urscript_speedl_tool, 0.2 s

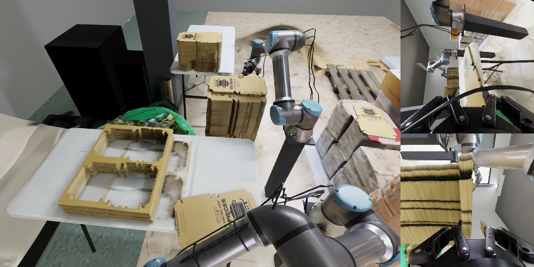R 301 773 1326, -47 0 -88, 0 -100 1, 51. L -5 877 215, 39 27 88, -11 96 -25, 66. Camera 948, 0 71 70, 100 0 0

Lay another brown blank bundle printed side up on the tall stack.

speedl(in_tool([-0.062, -0.008, -0.088, 0.37, -0.08, 0.44]), a=5) # right
rq_move(0) # right
speedl(in_tool([0.000, 0.000, 0.000, 0.00, 0.00, 0.00]), a=5) # left
rq_move(63) # left
